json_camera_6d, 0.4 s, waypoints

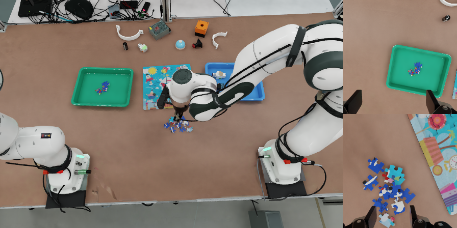R 46 7 1068, 1 40 92, 34 -86 37, 50. L -505 -440 832, -3 41 91, 99 -12 8, 90. Camera 1076, -1 -41 -91
{"right": {"position": [0.046, 0.007, 1.068], "rotation": [-0.942, -0.304, 0.144, 0.337, -0.865, 0.372], "gripper": 0.050}, "left": {"position": [-0.505, -0.440, 0.832], "rotation": [-0.142, -0.904, 0.402, 0.989, -0.119, 0.082], "gripper": 0.090}}

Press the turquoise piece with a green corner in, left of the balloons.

{"right": {"position": [0.007, 0.014, 1.115], "rotation": [-0.791, -0.552, 0.263, 0.612, -0.724, 0.320], "gripper": 0.050}, "left": {"position": [-0.505, -0.440, 0.832], "rotation": [-0.142, -0.904, 0.402, 0.989, -0.120, 0.082], "gripper": 0.090}}
